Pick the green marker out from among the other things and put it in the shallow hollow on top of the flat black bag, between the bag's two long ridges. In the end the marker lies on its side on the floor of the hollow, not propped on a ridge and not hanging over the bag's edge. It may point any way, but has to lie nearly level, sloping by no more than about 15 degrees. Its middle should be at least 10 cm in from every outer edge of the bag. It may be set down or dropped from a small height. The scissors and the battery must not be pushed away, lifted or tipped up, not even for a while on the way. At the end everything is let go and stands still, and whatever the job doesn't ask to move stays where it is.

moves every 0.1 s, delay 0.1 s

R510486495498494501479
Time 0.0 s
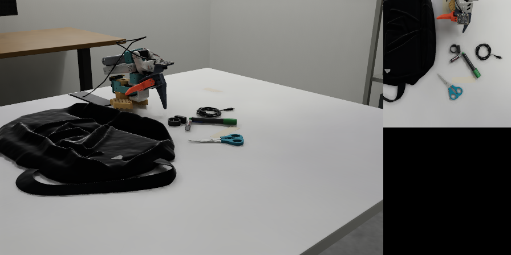C520 R482599546536588469568498573114

R519473490496489502479
R525478489497485505465
R528486488496484505477
R529495488496484505466
R530498487495484504477
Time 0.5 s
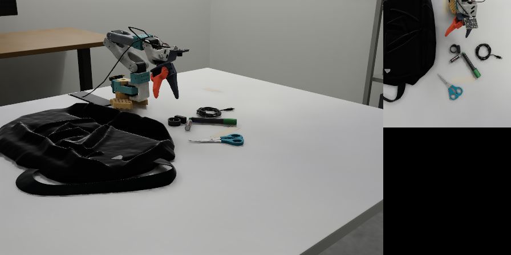C520 R493589540540586470551506586071

R531502488496485504466
R530505489496488504476
R522506492498491503486
R518507494498494502500
R517508495499495501500
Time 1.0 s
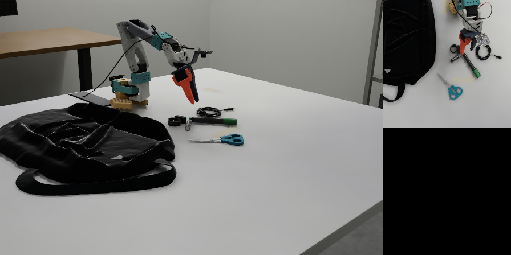C520 R507590534542586472530516594032

R514508496499496501500
R512507496499497501500
R509506497500497501500
R508504498
R508503498499498500500
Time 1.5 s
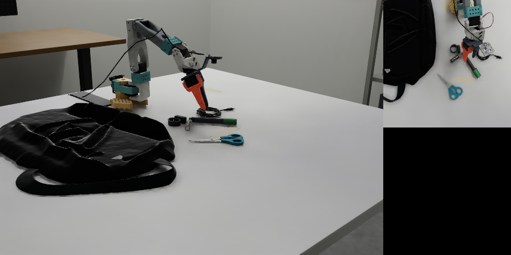C520 R513593532543586474524518596032

R507503498
R507504498499498500500
R507504498
R504502498
R502501499
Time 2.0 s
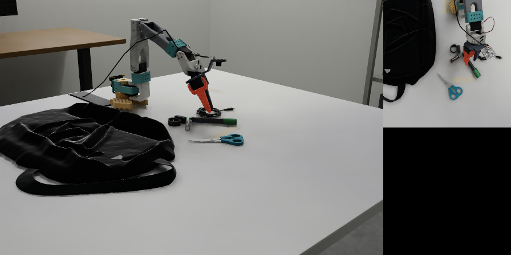C520 R516595531543586474521519596032

hold
hold
hold
hold
hold
hold
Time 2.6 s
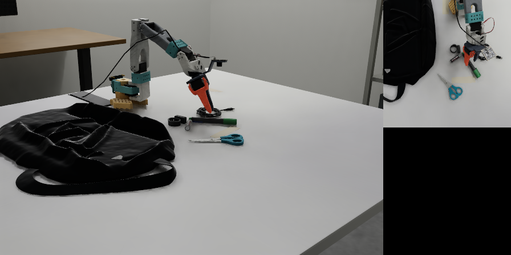C520 R516595531544586474521519596032

hold
R502508500500499500500
R504517500500498501500
R502522500
R501521500
R500512500500500500468
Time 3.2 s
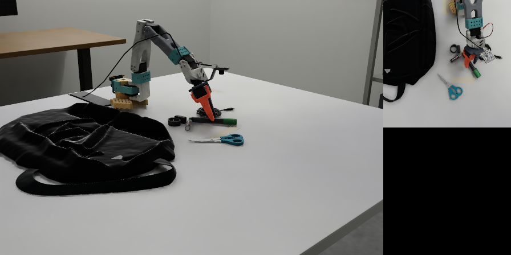C520 R518601531544586474519519596032

R499504500500500501468
R498503501501500501481
R498503501501500502486
R498503501501500502486
R497503502501500502486
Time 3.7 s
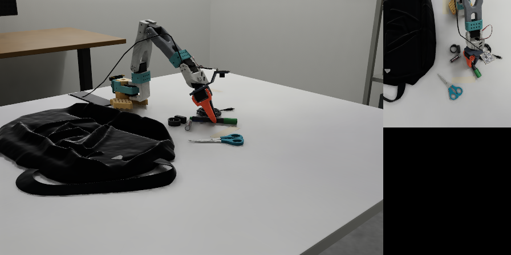C520 R519602530545585473520520596014

R498492500
R498481499
R498470495500502500490
R500462489499504497490
R502472491498503496490
R500489495499502498500
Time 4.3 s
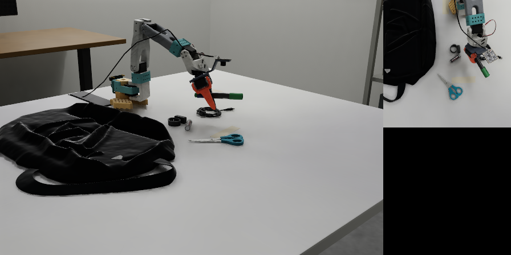C520 R518593530542587475519519596000

R499496497
R499496497
R499496498
R499496498
R500497498
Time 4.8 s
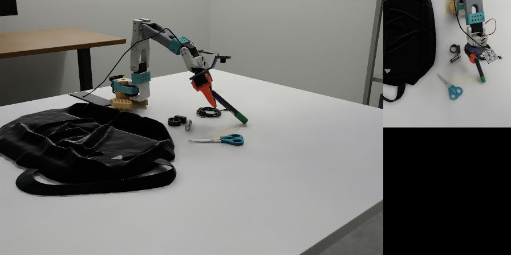C520 R518592530542587474520519596000

R500498499
hold
hold
hold
hold
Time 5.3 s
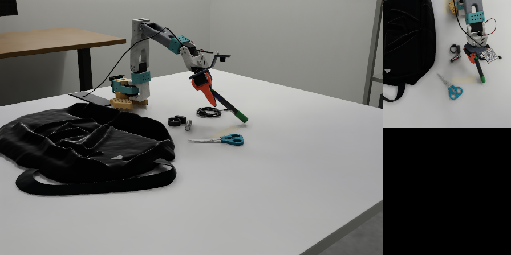C520 R518591529543587474521519596000

R494508500500501500500
R489515500500502500500
R491512500
R493512501501501501500
R495511500500501500500
R495512501
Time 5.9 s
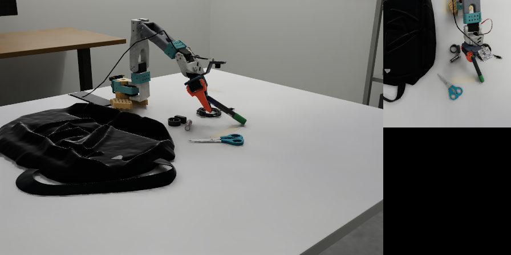C520 R514596529542586472524519595000

R495510501
R497507501500501500500
R497507501
R497509501
R496510501
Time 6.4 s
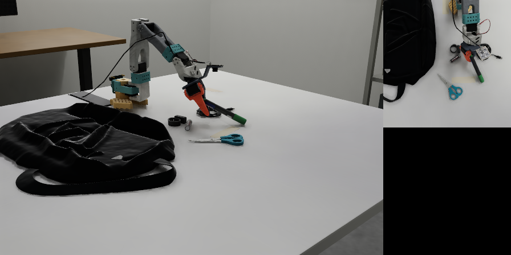C520 R513598529544585471525520595000

R496510501
R497507501501500502532
R498504501501500501532
R498503501501500501524
R499503501501500501506
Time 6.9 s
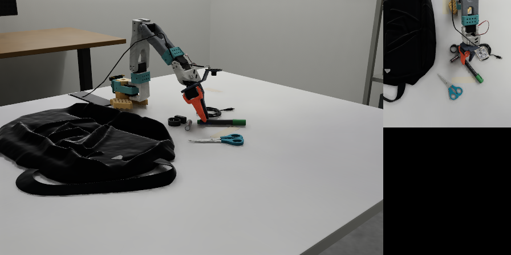C520 R512600529543585471525520595030

R499503501
R499502501
hold
hold
hold
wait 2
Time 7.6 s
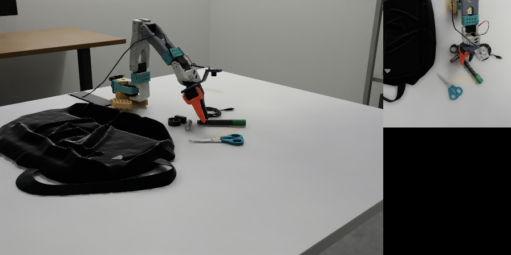C520 R512601529542586471525519595031

hold
hold
hold
hold
hold
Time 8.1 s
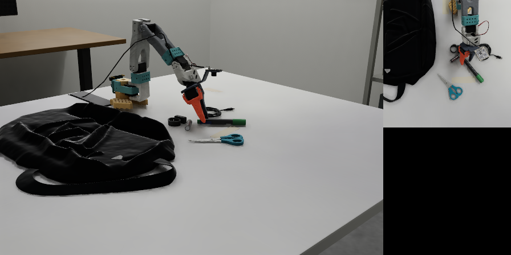C520 R512601529542586471525519595031

hold
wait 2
R511487500500495502500
R521474501500489505500
R523479500498490502500
R515494502499493501500
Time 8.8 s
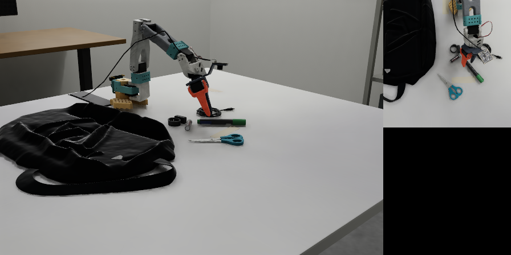C520 R518594528541587473518521596031

R510501503500494503500
R510500502499495501500
R509500502499496501500
R509499502500495502500
R509499502500495502500
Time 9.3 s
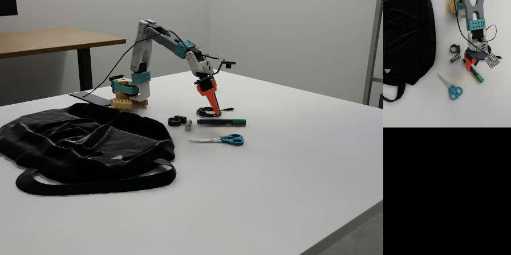C520 R521595529539589477511521597031

R507499502499497500500
R504499501
R502499501
R502498501
R503498501
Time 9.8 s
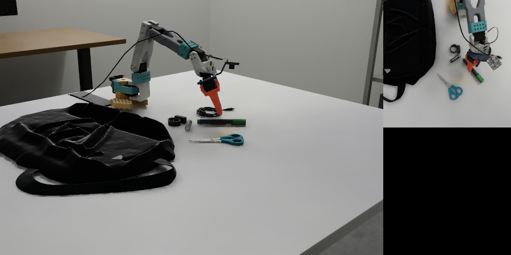C520 R522596529538590478508521597031

R503498501
R502498500
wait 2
R501506500501501500500
R501511499501503500500
R501511499501503499500
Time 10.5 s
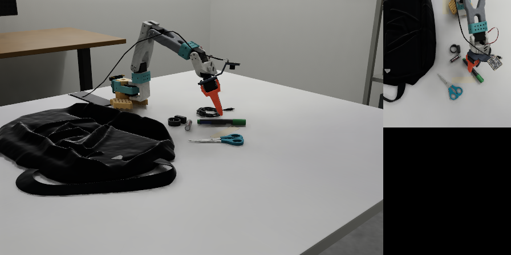C520 R523597529538590478507521598031

R500509499
R500509499
R500510500
R499510500
R499509500
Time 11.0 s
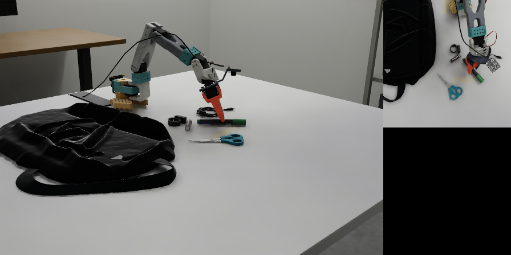C520 R524600529539589477508521597031

R499507500
R499504500501501500469
R499503500501501501469
R499502499501501500481
R498502500501501501486
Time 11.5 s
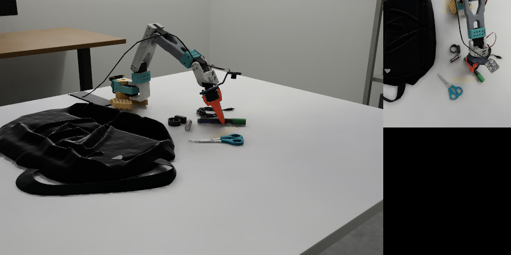C520 R524602528539589477509521597014

R498502500501501501486
R498503501501501501486
R499502500
hold
R499502501
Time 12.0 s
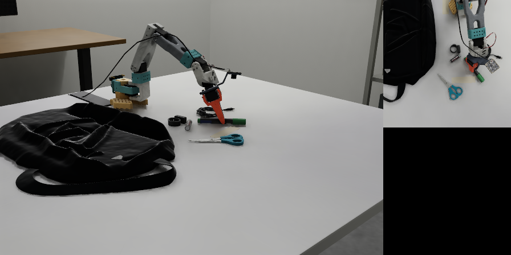C520 R524602528539589477509521597014

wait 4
R499490499
R499480498
R499468494499502499490
R500460489498504497490
R503471491497502496490
R502487495498501497490
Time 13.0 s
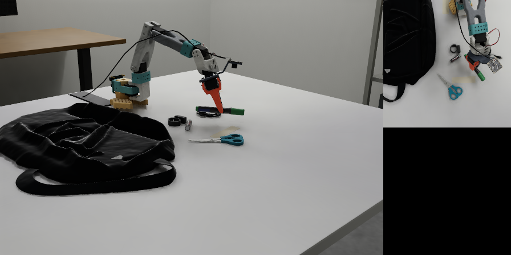C520 R523594528535591479510519598014

R501494498
R501494498
R502494497498500497490
R501494498
R501495498
R500497499
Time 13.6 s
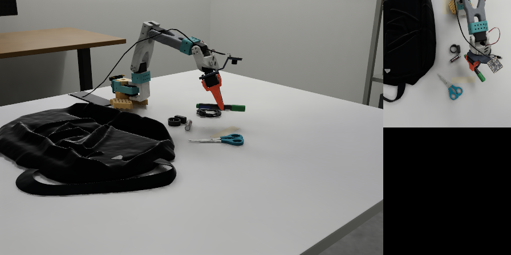C520 R523592527536590478511519598014

hold
hold
hold
hold
R493495487499504499490
R486490475497508497490
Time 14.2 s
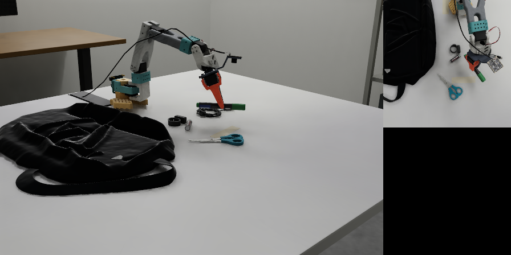C520 R522591526537590477512520597014

R485489473497509497490
R484490475496508498490
R481490473496509498490
R481492475497509498490
R480493475496508498490
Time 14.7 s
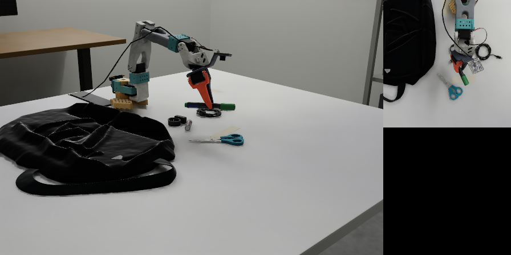C520 R514587513536587466529524593014

R477494474496509499490
R478495476497509499490
R478495477496508499490
R475498476497509500490
R477498478497508500490
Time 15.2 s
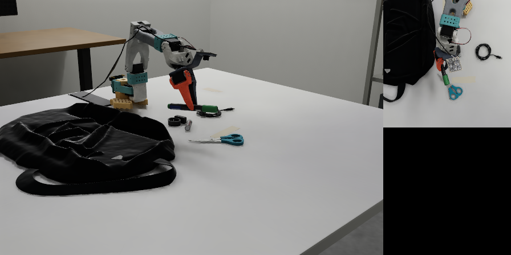C520 R502584501531584456544529585014

R476499479497508500490
R473500478497509500490
R475499479497508500490
R474501480497508501490
R472502480498508501490
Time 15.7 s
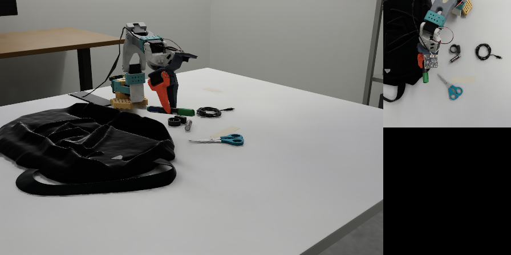C520 R489583490523582447556533576014

R473502482499508501490
R473503484499508502490
R470506484500508502490
R471506485500507502490
R473510488501506502490
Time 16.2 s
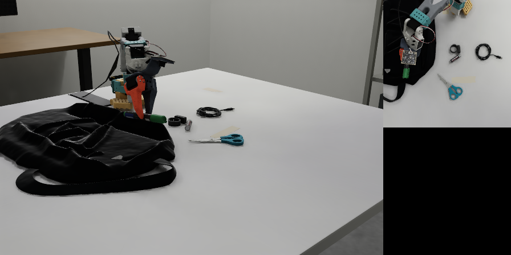C520 R474583480513579440566538565014

R476513490502506502490
R479513492503505501490
R483511494502504501490
R489512496
R494512498502501501490
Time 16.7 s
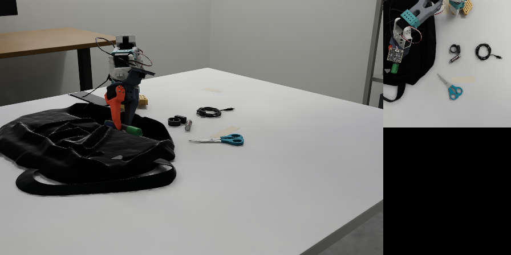C520 R464588476506581441571538559014

R497511499
R497509498501500500490
R498509498
R498508499501500500490
R497508499501500500490
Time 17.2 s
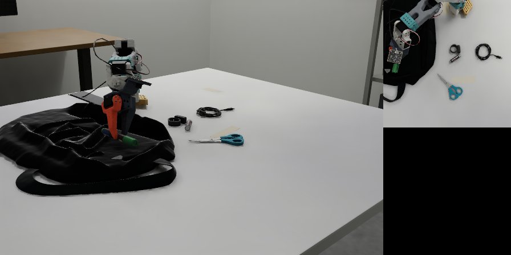C520 R462593476505583444571536560014

R497507498
R498504499
R499504500
R500503500
R500503500
